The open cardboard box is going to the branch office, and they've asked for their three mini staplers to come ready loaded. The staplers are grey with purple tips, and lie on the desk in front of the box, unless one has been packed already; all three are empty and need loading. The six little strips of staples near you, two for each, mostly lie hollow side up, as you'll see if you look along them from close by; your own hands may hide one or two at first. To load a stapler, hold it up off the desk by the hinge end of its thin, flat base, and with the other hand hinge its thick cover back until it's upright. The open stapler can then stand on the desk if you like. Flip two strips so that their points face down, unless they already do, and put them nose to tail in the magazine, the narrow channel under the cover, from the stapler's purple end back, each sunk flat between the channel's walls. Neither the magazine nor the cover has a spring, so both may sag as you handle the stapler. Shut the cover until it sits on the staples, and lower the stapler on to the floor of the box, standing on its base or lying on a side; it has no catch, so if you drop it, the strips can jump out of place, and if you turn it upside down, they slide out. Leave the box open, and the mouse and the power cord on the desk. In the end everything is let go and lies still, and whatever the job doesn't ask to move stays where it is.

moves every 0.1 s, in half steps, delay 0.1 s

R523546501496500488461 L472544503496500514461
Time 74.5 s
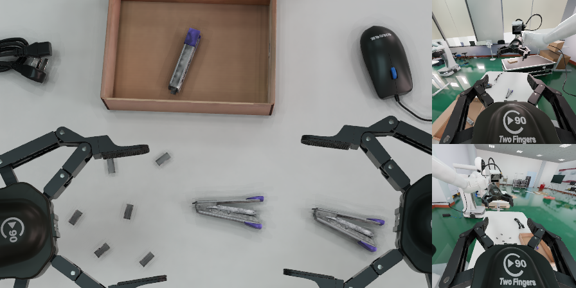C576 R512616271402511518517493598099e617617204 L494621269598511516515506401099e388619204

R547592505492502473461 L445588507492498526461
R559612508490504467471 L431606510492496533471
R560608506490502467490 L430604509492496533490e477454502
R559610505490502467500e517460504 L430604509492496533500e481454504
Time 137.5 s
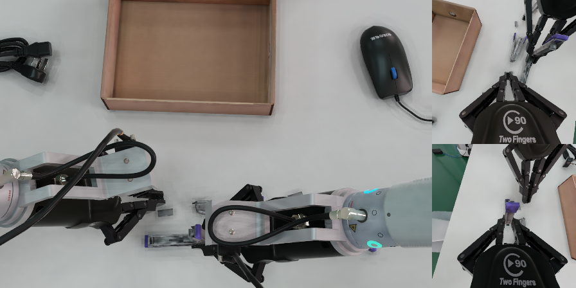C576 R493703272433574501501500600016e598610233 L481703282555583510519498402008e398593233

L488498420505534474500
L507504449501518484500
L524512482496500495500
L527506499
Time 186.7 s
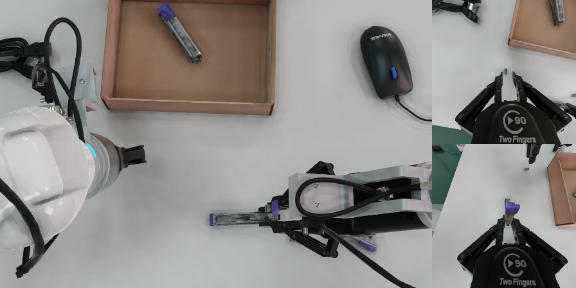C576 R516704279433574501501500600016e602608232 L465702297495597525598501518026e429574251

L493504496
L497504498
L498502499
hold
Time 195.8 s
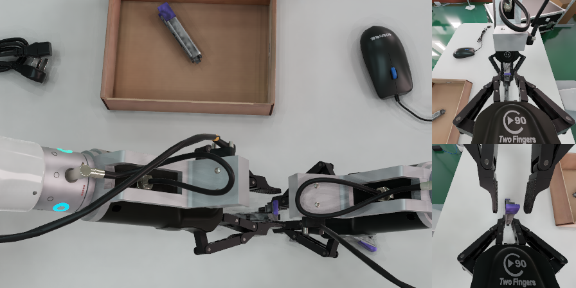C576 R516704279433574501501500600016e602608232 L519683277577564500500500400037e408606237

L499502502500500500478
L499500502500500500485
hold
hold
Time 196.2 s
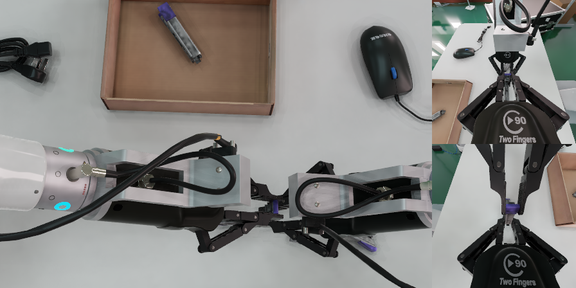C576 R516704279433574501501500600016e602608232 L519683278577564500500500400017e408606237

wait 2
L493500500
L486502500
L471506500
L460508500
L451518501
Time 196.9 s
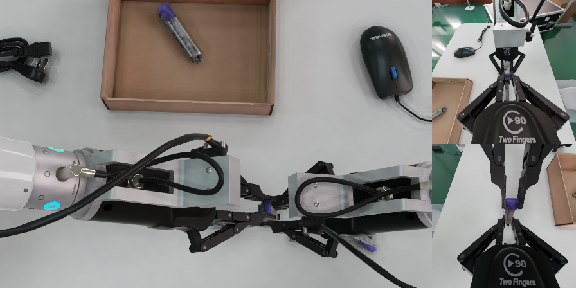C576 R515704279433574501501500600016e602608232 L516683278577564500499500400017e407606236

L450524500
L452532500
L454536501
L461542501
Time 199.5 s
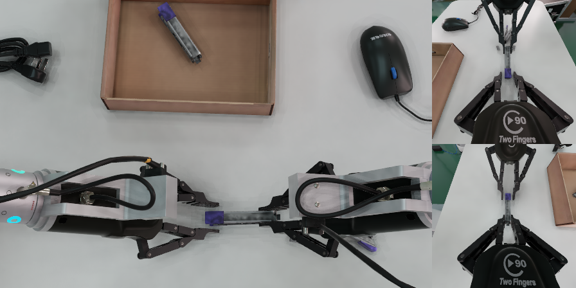C576 R516704279433574501501500600016e602608232 L499707277577564499500499400032e411617233

R504488501 L448464509
R509476501 L482484510
R503452524499510497490 L502494501
R495436547497522493490 L502496501
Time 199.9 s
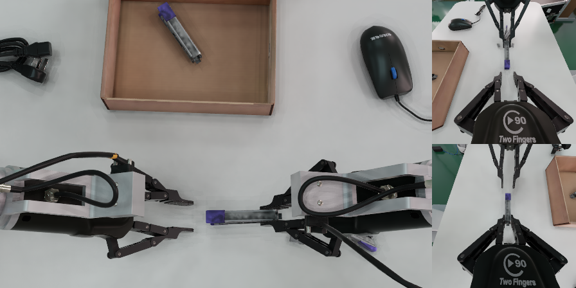C576 R516701279433574501503501600016e602605232 L492703278577564500500499400032e407614232

R489432567501528491490 L501496503
R491438571502532489490 L501496503
R491444575503532492490
R489448582503534492490
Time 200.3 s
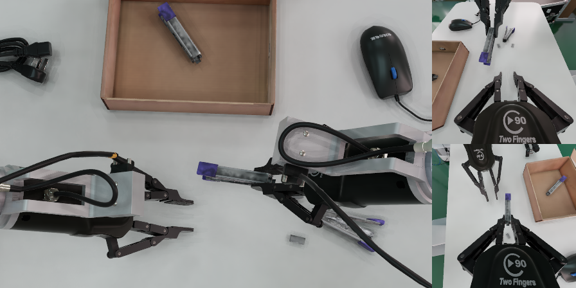C576 R513688292439578514526503597016e604595233 L492702278577564500500499400032e407614232

R485456584503536492490
R478458584504536493490
R479468587506538494490
R478474588506538494490
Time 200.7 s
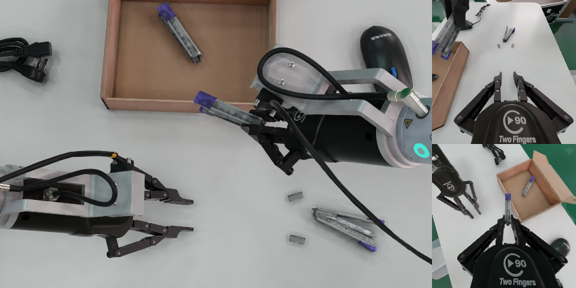C576 R511680308449581530554503584016e600587238 L492702278577564500500500400032e407614232

R475486589507538497490
R472496589508538498490e435498536
R473512585508538498490e429516535
R472522582507538500490
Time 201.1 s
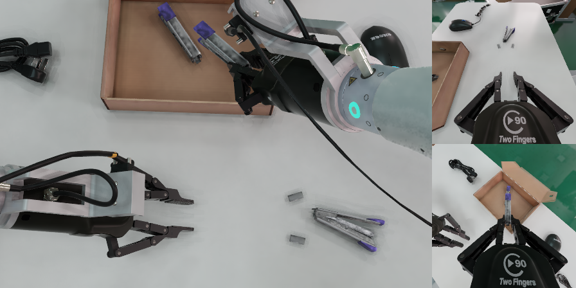C576 R508678327462580547578501562016e589583245 L492702278577564500500500400032e407614232

R475536574509534501490
R474548569509532501490
R481534536506514499490
R485512505
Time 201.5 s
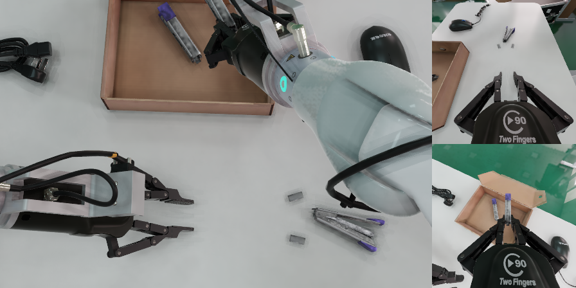C576 R504685342474577559592500540016e575590250 L492702278577564500500500400032e407614232

hold
R503498502
R503500502
R505500503
R503500502
hold
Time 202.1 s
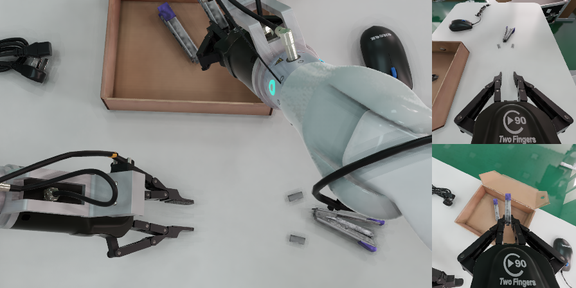C576 R503686342474576559591499541016e573591250 L492702278577564500500500400032e407614232

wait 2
R502520501
R502540501
R499554497
R495552497
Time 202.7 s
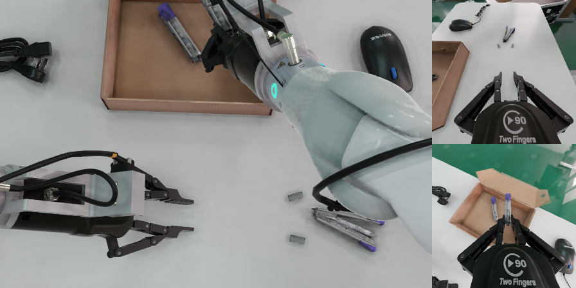C576 R504691343475576560592499540016e572594250 L492702278577564500500500400032e407614232

R495552497
R496552495
R496536495499500502508
R495522497e494526494
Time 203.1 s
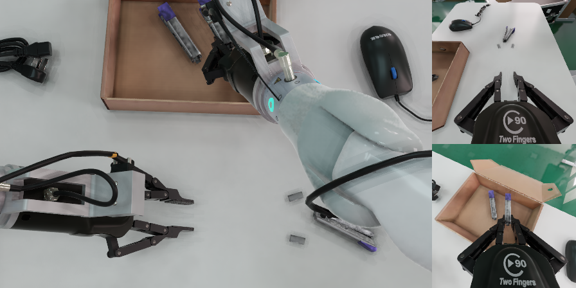C576 R504701343475576560592499540016e571601249 L492702278577564500500500400032e407614232

R495518497e496526492
R499526490
R500528488
R502528489
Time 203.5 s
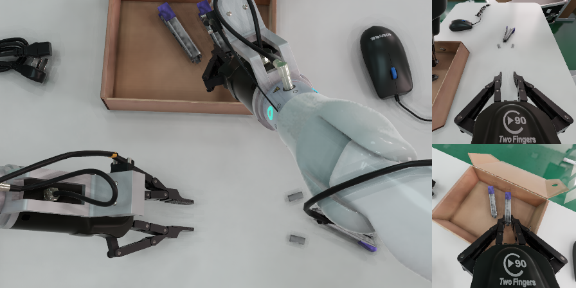C576 R504705342474576560592500540016e571605248 L492702278577564500500500400032e407614232

R501522491
R502516494
R499508497498500499514
R499504497498500499508
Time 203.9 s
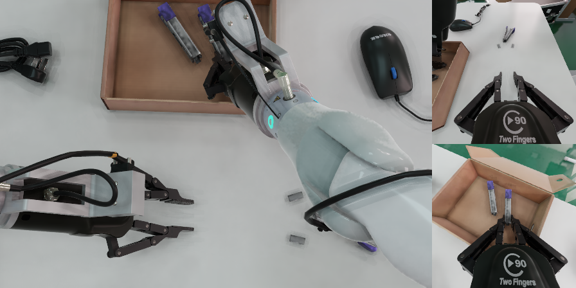C576 R505709341474576559592500540018e571608247 L492702278577564500500500400032e407614232

hold
hold
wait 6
R503478495 L491474492529526503509
R505456489 L482450483559550505509
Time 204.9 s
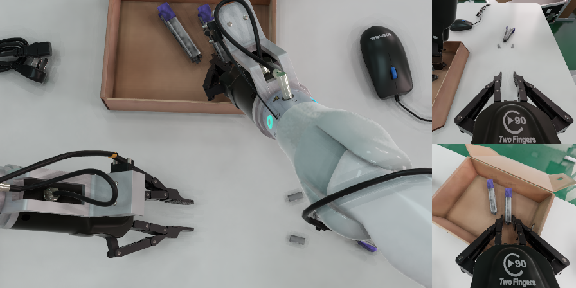C576 R504708340474577559591500540024e571607247 L492701277577564499496504400033e406613232

R512444493 L472438488565554507506
R515444495 L463442490564554509500
R533440469495494489525 L467440488565556507500
R547434443489484481525e538428504 L468440486565556507500
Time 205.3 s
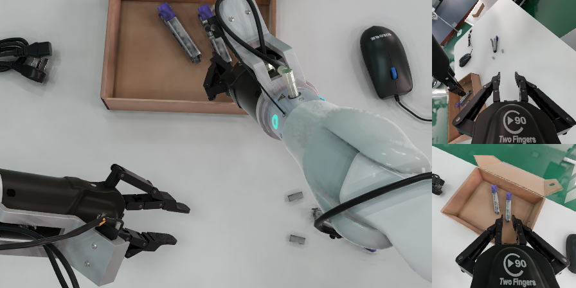C576 R505698336474578558591499542028e575600248 L488689274574567499456547423040e397607228

R562436431485478476517e539422499 L468442484562558507500
R567446424482478476505 L469440485561558509500
R567460420481476478500 L480464494534532506500
R567470417479474477500 L489490502508506503500
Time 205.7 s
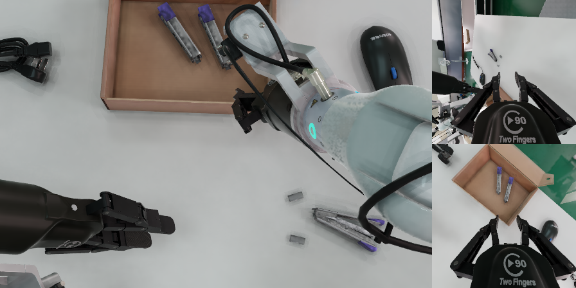C576 R516688320480588544580489559049e582585248 L484677271570571499432568472040e392601224

R570488412479474477500 L494502501
R564496413480472480500
R567514410479472481500
R564524413479474481500 L498504499
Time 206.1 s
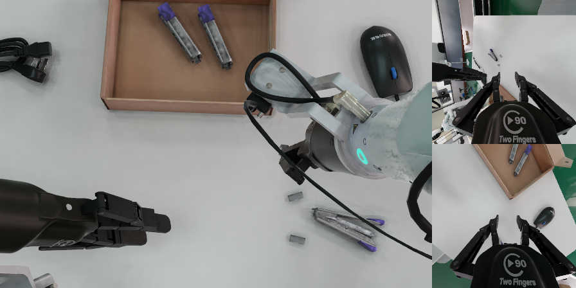C576 R529686301487596526562487577049e585577247 L483676272570571500431568474040e392600224

R563538415478472483500
R560546417477472487500
R557560420477476487500
R554570425479478488500 Le496488499
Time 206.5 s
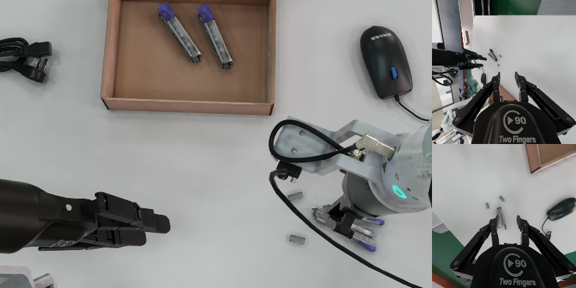C576 R541694284495599509542494590049e587578246 L483676272570572500431567474040e391600224

R529544457487488494500 Le496488499
R508516484 L499494504
hold
hold
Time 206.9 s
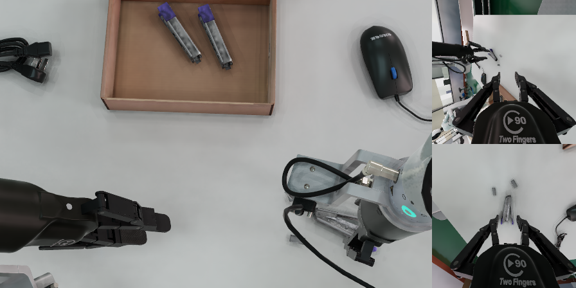C576 R547702276499600501535499594049e587582246 L483676272570572500431567474040e391598224

hold
hold
hold
hold
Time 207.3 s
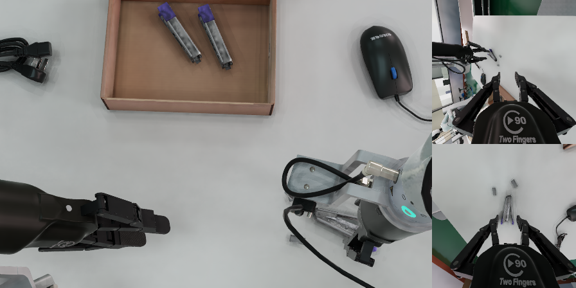C576 R547702276499600501535499594049e587582246 L483677272570572500431567474040e391598224

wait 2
R496514502
R494528506500502500500
R498530503
R500526500
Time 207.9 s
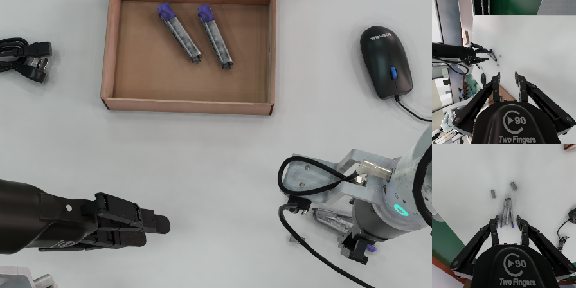C576 R545705277498600501536499593049e586584246 L483676272570572500431567474040e391598224

R503524499
R503522499
R503516499
R503512499
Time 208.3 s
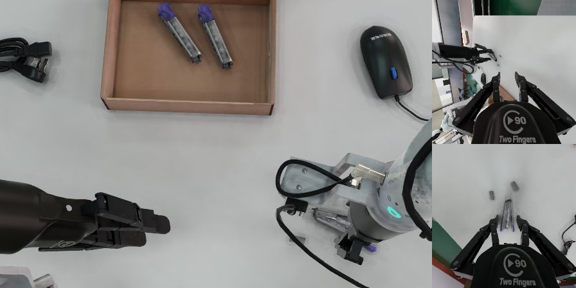C576 R545709277498600501536500593049e586587246 L483676272570572500431567474040e391598224

R503506499500500500460
R504502501500500500460
R504500501500500500472
R503500499500500500491
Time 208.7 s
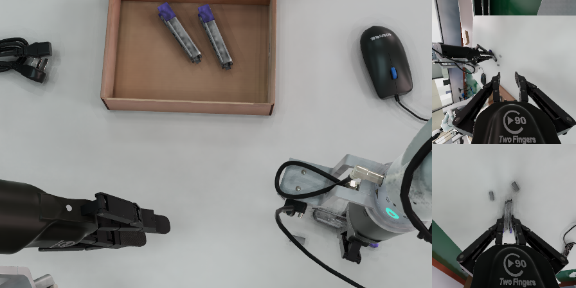C576 R545710277498600501536500593018e586588246 L483676272570572500431567474040e391598224

R503500499500500500494
R503500499500500500494
R503500499500500500495
R500500500500500500505
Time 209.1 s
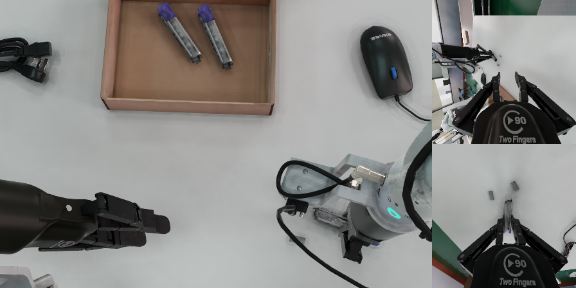C576 R546710277498600501536500593016e586588246 L483676272570572500431567474040e391598224

hold
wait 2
R500486500 L529484500
R500470500 L557468501
R464458493493502517500 L544476503
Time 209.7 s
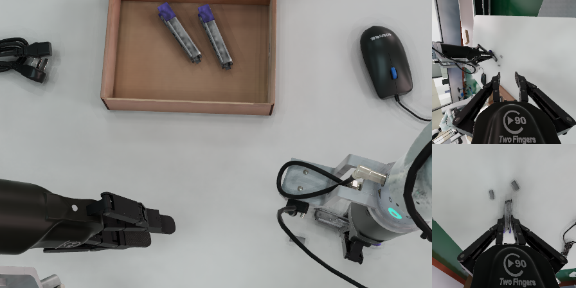C576 R546709277498600501536500593016e587587246 L486674271570572500431567473040e391598225

R429454484487504537500 L515494503
R418452482484508542500
R421454479482510541500
R416454475481508543500
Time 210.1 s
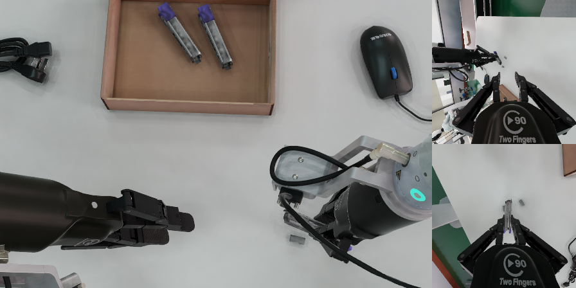C576 R531699274474596493535516592016e591587244 L490672272570572500431567474040e393597226

R417456474480508542500
R416456475478508541500
R413454476480506542500
R409452474479504543500
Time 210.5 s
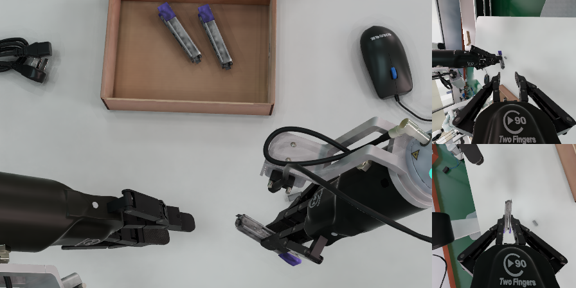C576 R514690270446583483531538587016e591593243 L490673272570572500431567474040e393597227

R411452472477504542500
R442472479486504524500e474520507
R476490486496500507500e496502502
hold
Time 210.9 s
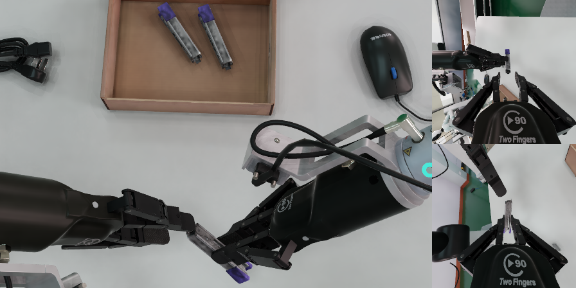C576 R500683266429566476523554581016e586600244 L490673272570572500431567474040e393597227

R502498504
hold
hold
hold
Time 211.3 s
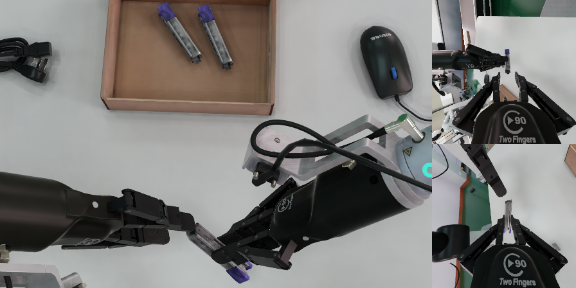C576 R501683266429566476523553581016e586600244 L490673272570572500431567474040e393597227

L509510497
L520522494
L527530492501502498500
L527530492
L519522493
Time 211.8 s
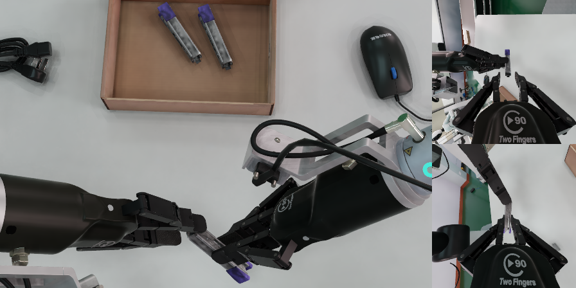C576 R501682266429566476523553581016e586600244 L494677272570571500431568475040e394599227

L512512493
L505504496498500499460
L502502497498502499460
L501500498500502500473
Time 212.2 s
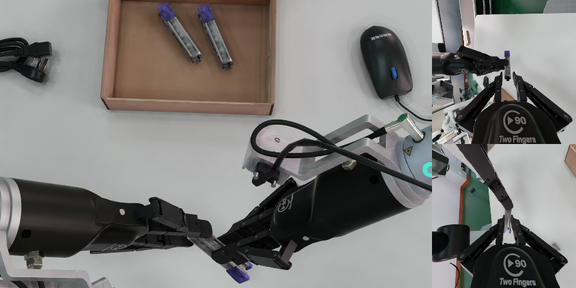C576 R501683266429566476523553581016e586600244 L496679271570571500431568475022e394601227

L502500497500500500485
L501500496500500500485
L499500497500500500485
hold
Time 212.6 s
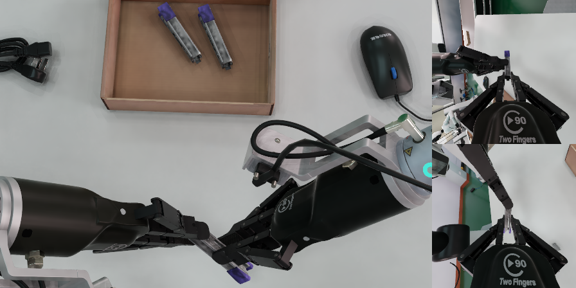C576 R501683266429566476523553581016e586599244 L496679271570571500431568475016e395601227

hold
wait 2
R499500502500500500520
R499500502500500500520
R498500499500500500515
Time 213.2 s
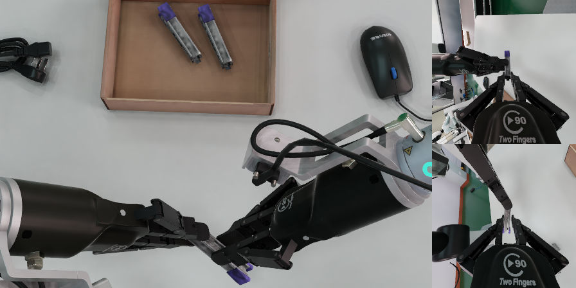C576 R501683266429566476523553581026e586599244 L496679271570571500431568475016e395601227

hold
hold
hold
hold
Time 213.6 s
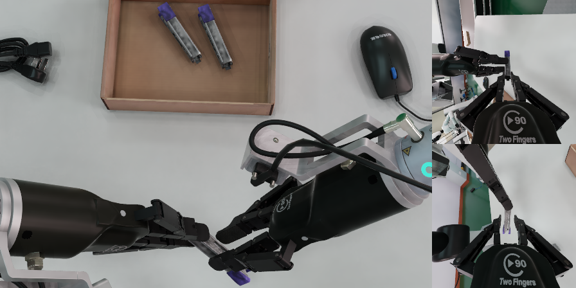C576 R500682266429566476522553582036e586599244 L496679271570571499431568475016e395601227

R526478508
R549456516
R548480529523492508500 L499518509474474502490
R536516533546484514500 L498534518448446502490
R542548538552486513500 L502540523443440503490
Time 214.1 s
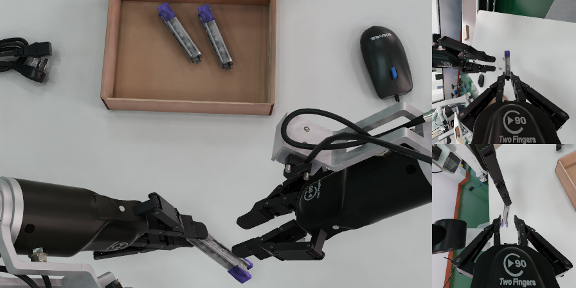C576 R507678270427566481515543589036e589598243 L495682271570572500436562455016e395601228

R547562538553486511500 L503540521443440503490
R543574533548488508500 L504540519444440501490
R539580528544490505500 L505538522444438501490
R523550513525496502500e518524476 L504542519443438503490
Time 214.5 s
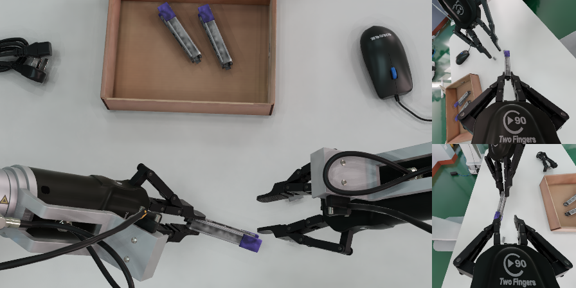C576 R515690279423564498502506600036e600605234 L495690275568573500468530410016e399602231

R508520498 L504542519444438501490
R499496502 L505524511468466501490
L504508501493494500490
L506498499
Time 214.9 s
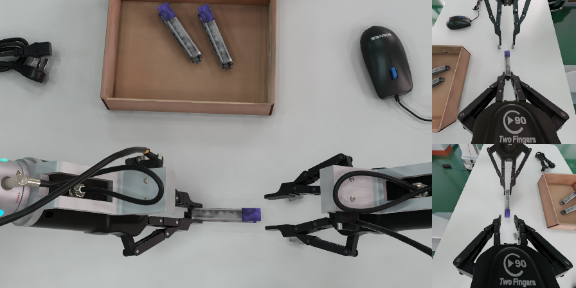C576 R517694279423564501501500600036e602608231 L495697278567574501501500400016e402604233

hold
hold
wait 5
R481518500
R465536499498498499500
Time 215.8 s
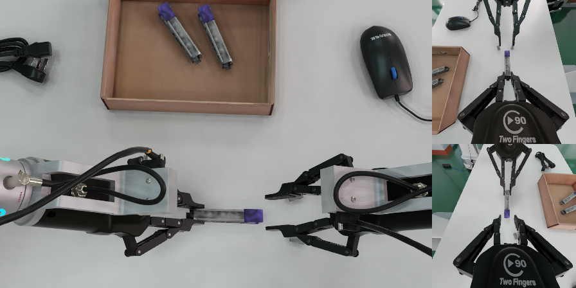C576 R516694280423564502501499600036e602608231 L495697278567574500500500400016e402604234

R467530492
R480516494
R494508498500500500479
R499506497500500500479
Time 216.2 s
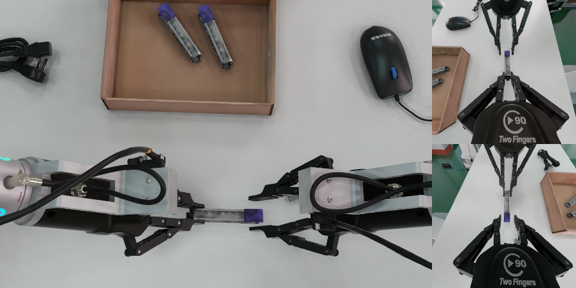C576 R512698280423564500501500600032e599610232 L495697278567574500500500400016e402604234

R499502497500498500486
hold
hold
hold
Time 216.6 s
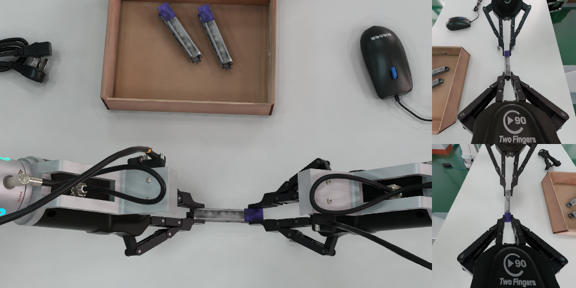C576 R512699279423564500500500600017e599611232 L495697278567574500500500400016e403604234

hold
R501494498
R501486498
R500470500
R500460500
